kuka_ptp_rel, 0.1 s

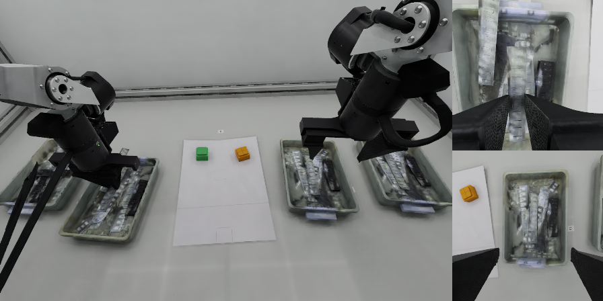R joints 15 90 70 -61 4 22, 302 -225 148, 17 -2 -99, -11 -99 0, 87. L joints -12 104 68 -53 -1 -6, 315 229 62, 2 0 -100, -11 -99 0, 19. Camera 35 -21 456, 69 0 -73, -3 -100 -3

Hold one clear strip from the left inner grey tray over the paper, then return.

R: GRIP(87.6)
L: PTP_REL {A1 -0.06, A2 0.39, A3 -0.39, A4 0.76, A5 0.00, A6 -0.06}
L: GRIP(6.8)
